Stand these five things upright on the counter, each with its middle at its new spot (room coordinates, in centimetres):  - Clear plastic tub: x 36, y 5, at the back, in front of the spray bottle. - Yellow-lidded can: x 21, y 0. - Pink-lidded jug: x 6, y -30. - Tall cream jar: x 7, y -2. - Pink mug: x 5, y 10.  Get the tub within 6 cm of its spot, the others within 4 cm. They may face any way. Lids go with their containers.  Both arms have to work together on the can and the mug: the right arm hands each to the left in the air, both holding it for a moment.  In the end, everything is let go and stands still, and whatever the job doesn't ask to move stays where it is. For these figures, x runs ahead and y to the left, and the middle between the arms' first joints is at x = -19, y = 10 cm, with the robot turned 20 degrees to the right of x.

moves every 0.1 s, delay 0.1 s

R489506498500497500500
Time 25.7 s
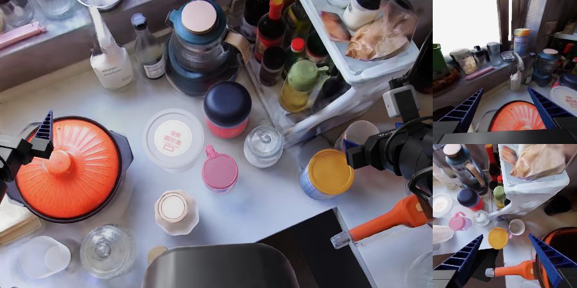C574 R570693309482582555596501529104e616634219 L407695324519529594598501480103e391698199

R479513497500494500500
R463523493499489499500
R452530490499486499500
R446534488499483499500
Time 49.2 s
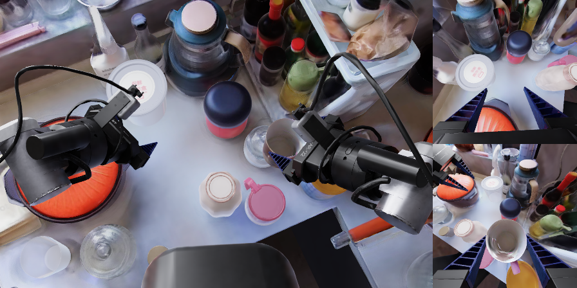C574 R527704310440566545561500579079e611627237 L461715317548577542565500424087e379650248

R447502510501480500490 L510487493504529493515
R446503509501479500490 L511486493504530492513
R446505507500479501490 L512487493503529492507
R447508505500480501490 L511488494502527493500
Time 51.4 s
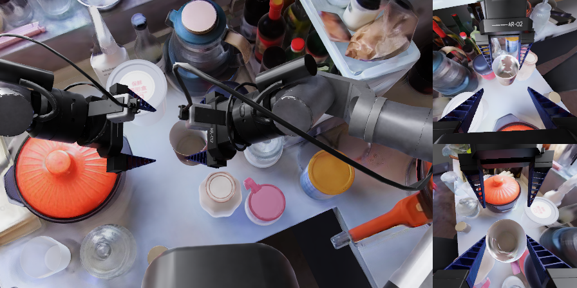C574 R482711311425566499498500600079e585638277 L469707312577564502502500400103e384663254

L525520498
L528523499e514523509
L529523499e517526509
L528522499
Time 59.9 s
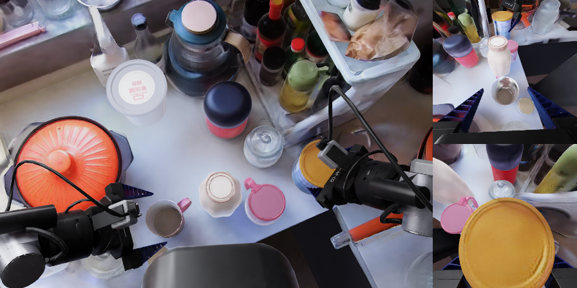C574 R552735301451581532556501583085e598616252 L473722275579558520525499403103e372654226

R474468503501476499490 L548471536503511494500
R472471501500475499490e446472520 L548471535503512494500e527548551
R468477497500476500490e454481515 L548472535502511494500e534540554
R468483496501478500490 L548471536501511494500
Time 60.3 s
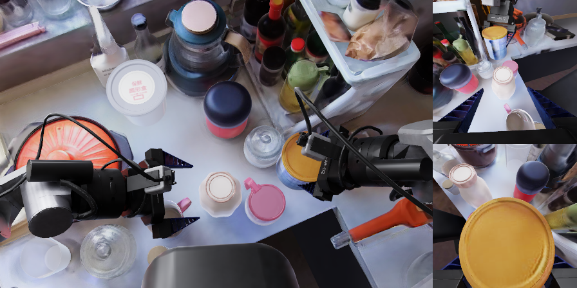C574 R542724301443581516528501596085e580604261 L491713286585552509511499401103e379670241

R473489495501484500490 L546475533501511495500
R480492498501489500490 L544476532501510495500
R491496499500495500490 L532482524500507497500
R496498500 L522488517500504498500
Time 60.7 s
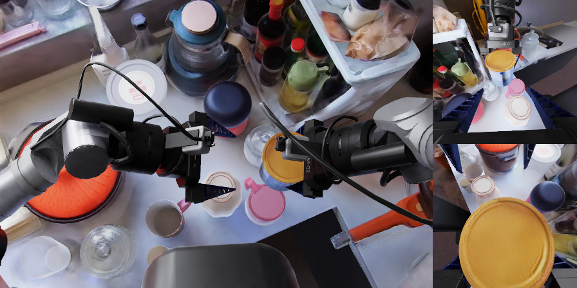C574 R532720299442581505508500600085e571601264 L509703298589545496496500400103e395678260

Re507501498 L510495508e514505509
Re507501498 L503498503e506505502
R498499500 L500499502
hold
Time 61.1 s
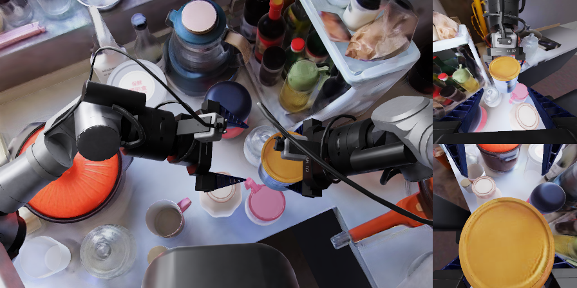C574 R532720299442581504507500600085e572602264 L513701300589544494493500400103e402679265

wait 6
L510504500
L520508499
L528512497
L532514497
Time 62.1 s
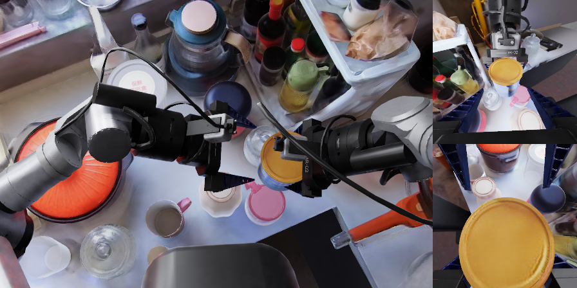C574 R532720299441581504507500600085e572602264 L519703301590544494493500400103e405680266

L532516497
L531516497
L523512499
L516508499
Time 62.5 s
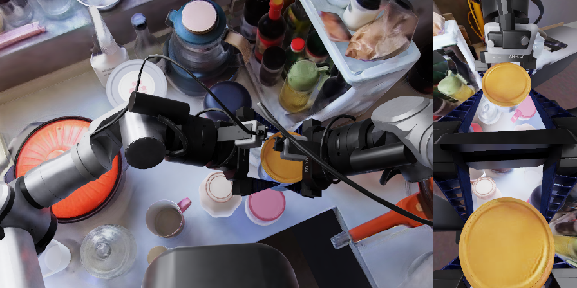C574 R532720299441581504507500600085e572602264 L532709299590544494493500400103e414684269

L507504500500500500471
L502502499500500500471e503505499
L500501500500500500482
L500500500500500500489
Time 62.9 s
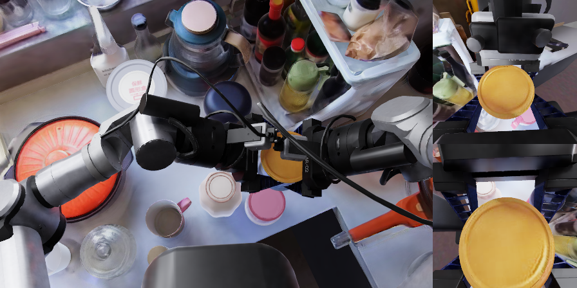C574 R532720299442581504507500600085e572602264 L534710299590544494493500400085e417685270

L500500500500500500489
L500500500500500500489
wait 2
L500501500
L500501500
R500500500500500500520 L500500500
R500499500500500500520
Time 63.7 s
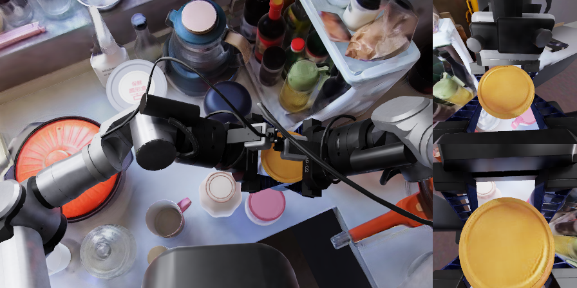C574 R532720299441581504507500600087e572602264 L534710299590544494493500400085e417685270

R501500501500500500514 L500500500
hold
R502502501
R502501501
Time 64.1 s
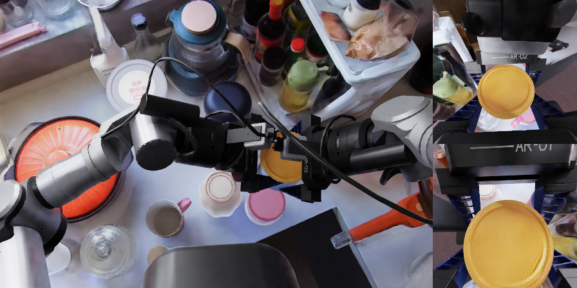C574 R531720299441580504507500600103e572600262 L534711299589544494493500400086e417685270

R502501501
R510490501
R517480501
R527468502
R533460502
R528468502 L492496506500497500490
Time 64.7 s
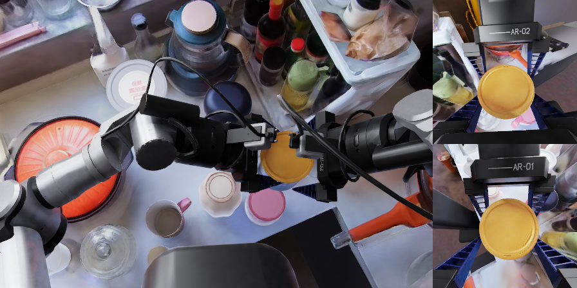C574 R538710298440580503506501600103e572597257 L534710299589544494493500400086e416685269

R520479502e507491481 L483494512500493500490
R507501494501504498500e511497487 L469491522501488500490
R496517489501506499500 L461488526501485500490
R484535475499508500500 L454487527501483500490
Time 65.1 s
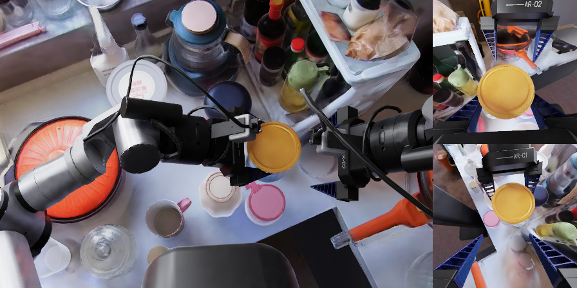C574 R544705297442581506510499600103e575594251 L525708306590544505505500400086e409683267

R479546471500510499500 L452488523500483499490
R476549467498510499500 L449494515500482500490
R475548468498510500500 L447498510501481500490
R481536476499507500500 L450508502501482500490e468503458
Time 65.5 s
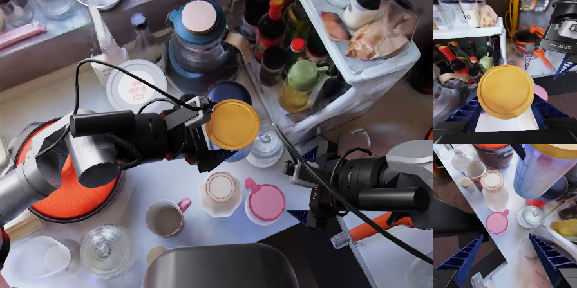C574 R535723287444582515524499597103e585601252 L505704315585544528532499405086e394680257

R486524482499505501500 L452517498500482500490e475509454
R494512492 L461530498499482500490
R499504496 L469538501500483500490
L480547507500484499490
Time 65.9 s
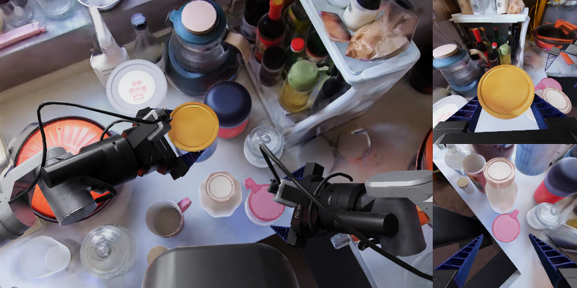C574 R530731281444581517529500596103e598614253 L487713316575544550555500417085e385684241

R502501500 L485552514500484499490
R502501500 L491552516499486500490
R502501500 L494551515498488500490
R502501500 L497538509499493500490
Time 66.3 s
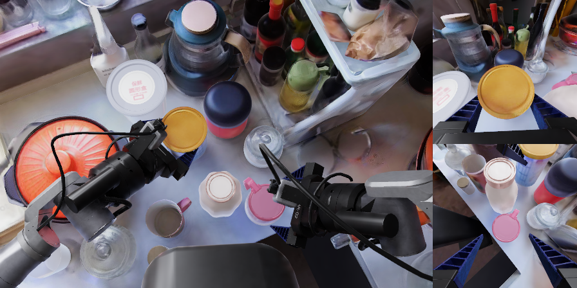C574 R530731281444581517529500596103e598614253 L482733322563544565572501430085e392699230

R502501500 L498528503
L499515501
L500510500
L500504500500500500519
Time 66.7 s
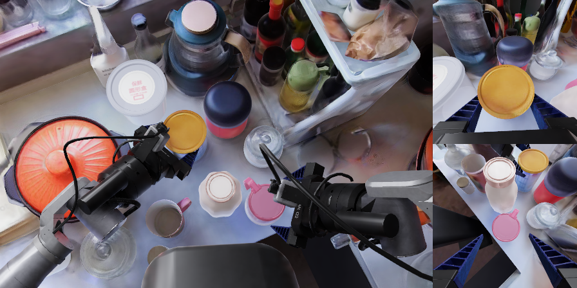C574 R531731281445581517530500596103e598614253 L481743324560544567574500433085e397704227

L500501500500500500519
L499502500500500500514
L499502500
L499503500
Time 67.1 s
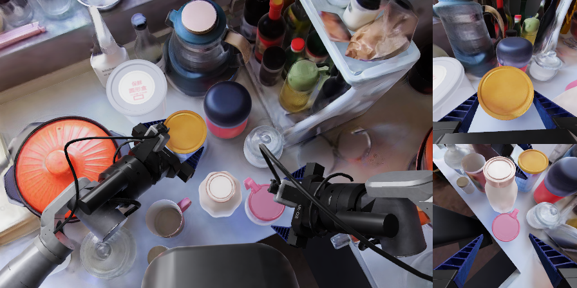C574 R531731281445582517529500596103e598614253 L481743324561543567574500433103e397704227

L499503499
L499503499
L499503499
L499503499
L499503499
L499503499
L499502499
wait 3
R496509501 L492494492
R491517502 L486486484
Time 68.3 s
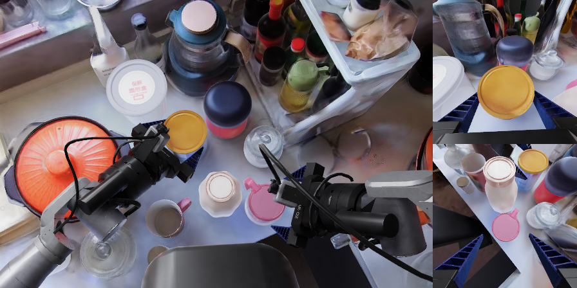C574 R531732281445582517529500596103e598615253 L481743323560544567574500433103e396703226

R487522504499500500500 L480477477
R485525504 L477473473
R488520503 L480476476
R491514502 L485481481
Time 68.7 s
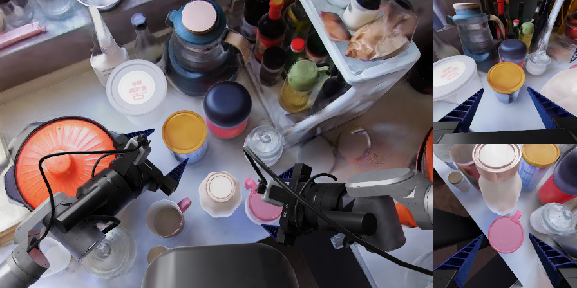C574 R525741282445582516529500596103e600626260 L471733313560544567574500433103e387696218

R495507502500500500461 L493489490
R498503501500500500461 L498496497
R500500501500500501474
R500500501500500501484
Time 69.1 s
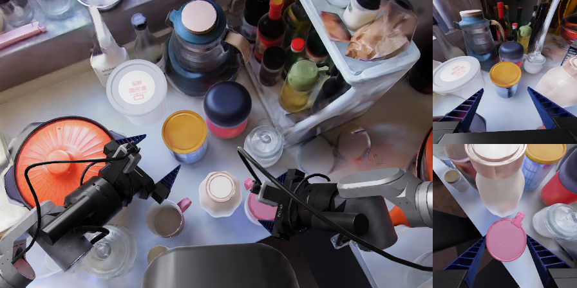C574 R524743283445582516528500596082e600630262 L469731311560544567574500433103e384693215

R501500501500501500483
R501500500500501500483
hold
hold
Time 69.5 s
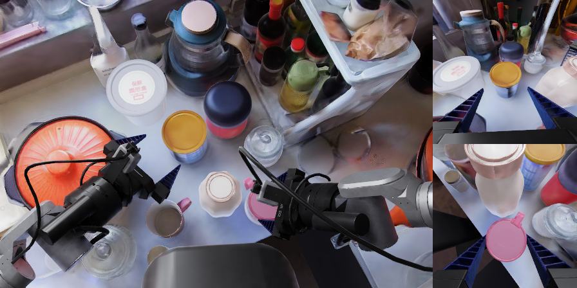C574 R524743283445582517529500596082e600630262 L469731311560544567574500433103e384693215

R500491500
R500482500
R498478501
R498480501
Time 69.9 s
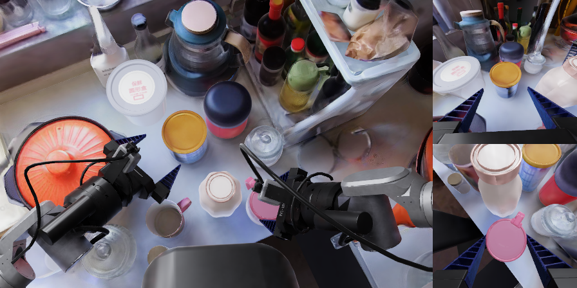C574 R525738283445582516529500596082e599625260 L469731311560544567574500433103e384693215

R498488501
R498495501
hold
R498499500
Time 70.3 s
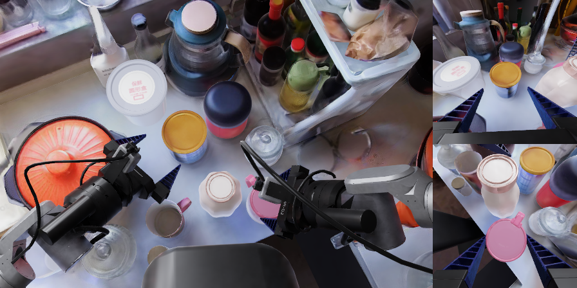C574 R525735283445582517529500596082e598621259 L469731311560544567574500433103e384693215

R498499500
R498499500
R499499500
R499498500
R498498500
R498498500
R498499500
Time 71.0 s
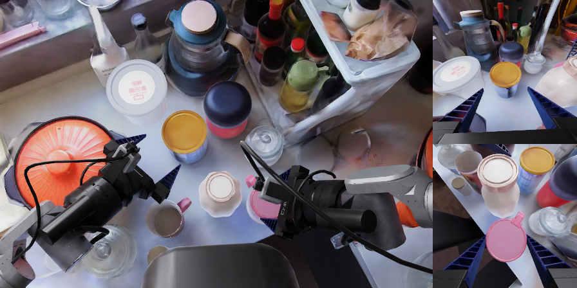C574 R525735283445582517529500596082e598621259 L469731311560544567574500433103e384693215

hold
R498499500
R498499501
R499499501
R499499501
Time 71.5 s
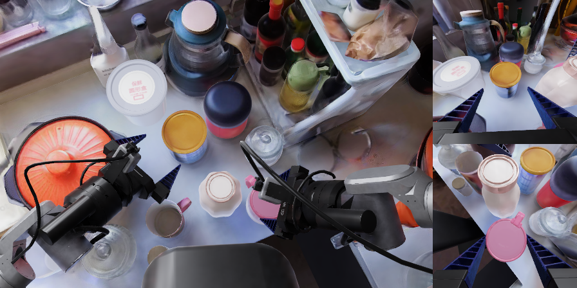C574 R525735283445582517529500596082e599621258 L469731311560544567574500433103e384693215

hold
R498498501
R498498501
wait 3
R508499502500505500490
R516500503500510500490
R529502507500519500490
R536502510500524500490
R537503516500528500490
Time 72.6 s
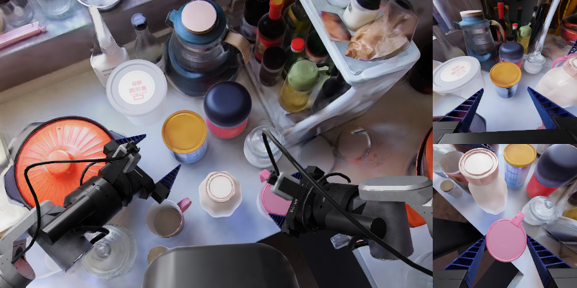C574 R533735286450582527547500588082e605624251 L469731311560544567574500433103e384693215

R533502521500528501490
R528502526500528500490
R527502529500529500490
R524502529501528500490
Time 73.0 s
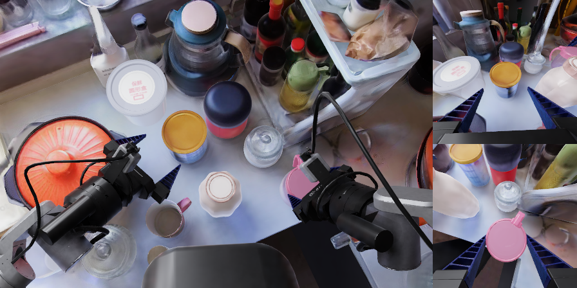C574 R547736294465582545580501561082e610628243 L469731311560544567574500433103e384693215

R524503528501529499490
R523503528500529499490
R523503528500528499490
R520503526501524499490
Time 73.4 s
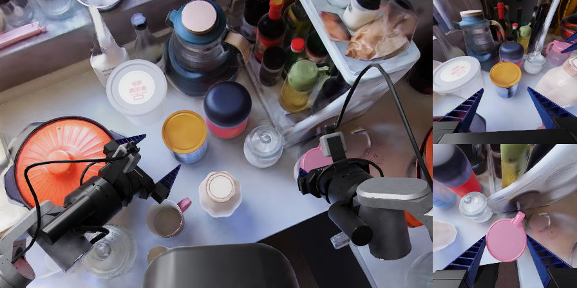C574 R557738305487582555598501521082e607629251 L469731311560544567574500433103e384693215

R516504523501520499490e490507519
R510508514501512500490e494509513
R504511508501505500490
R502511502
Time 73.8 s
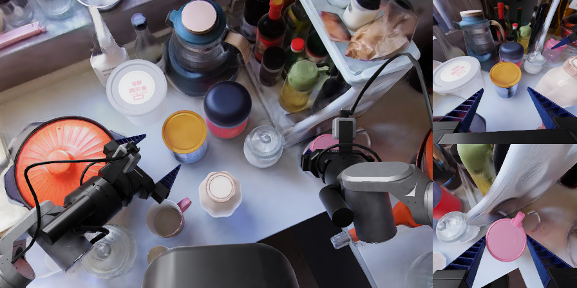C574 R562740312501582557600501497082e603632258 L469731311560544567574500433103e384693215

R502509502
R502504502500500500523
R502501501500500500523
R502500500500501499517
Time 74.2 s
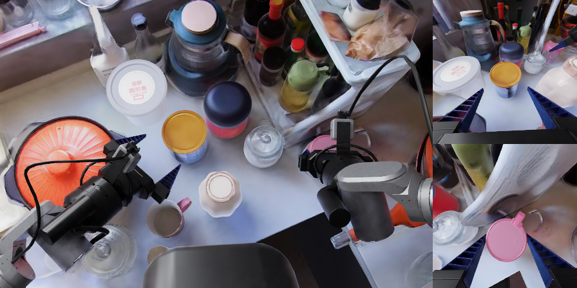C574 R562743313501582557600501497093e602633260 L469731311560544567574500433103e384693215

R502500500
hold
hold
hold
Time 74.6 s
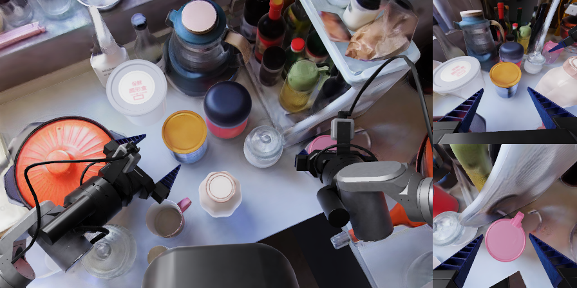C574 R562743313502582557600500496103e602633260 L469731311560544567574500433103e384693215

R501492495
R501484490
R501476486
R501472483
R500476486
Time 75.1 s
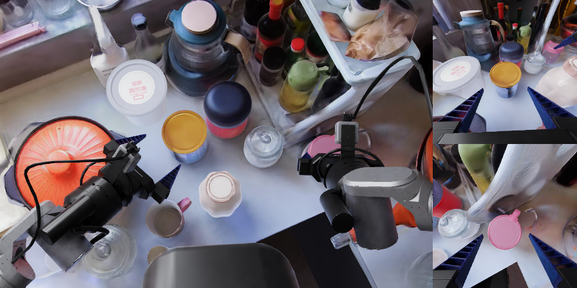C574 R563734307503582557600499496103e605630254 L469731311560544567574500433103e384693215

R499482489
R500490494
R500497499
hold
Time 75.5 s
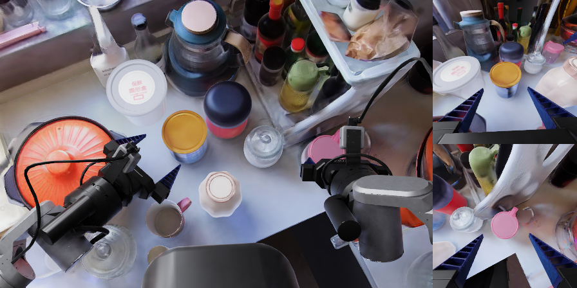C574 R562730305502582557600500497103e608628248 L469731311560544567574500433103e384693215

hold
hold
hold
hold
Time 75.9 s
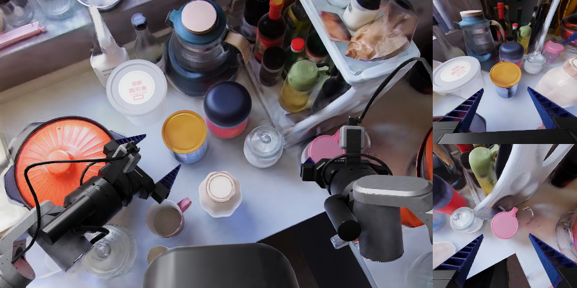C574 R563730305502582557600500496103e608628248 L469731311560544567574500433103e384693215

hold
hold
hold
hold
